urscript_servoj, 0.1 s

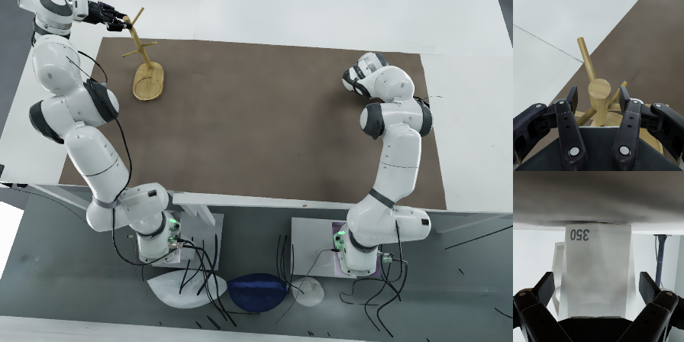R joints -3 54 -2 -72 -41 58 -34, 476 -622 57, -83 -53 -17, 54 -84 -2, 88. L joints 17 27 2 -75 -53 103 96, 736 563 273, 40 -65 -64, -85 -53 1, 53. Camera -212 0 1186, 35 1 -94, 6 -100 1
servoj([-0.0480, 0.9494, -0.0278, -1.2563, -0.7117, 1.0077, -0.5996]) # right
rq_move(1) # right
servoj([0.3049, 0.4697, 0.0389, -1.3149, -0.9283, 1.7936, 1.6730]) # left
rq_move(101) # left

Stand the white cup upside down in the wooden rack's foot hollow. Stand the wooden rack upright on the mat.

servoj([-0.0490, 0.8967, -0.0288, -1.3408, -0.7306, 1.0503, -0.5720]) # right
servoj([0.3037, 0.4789, 0.0372, -1.3029, -0.9310, 1.7950, 1.6724]) # left
rq_move(102) # left
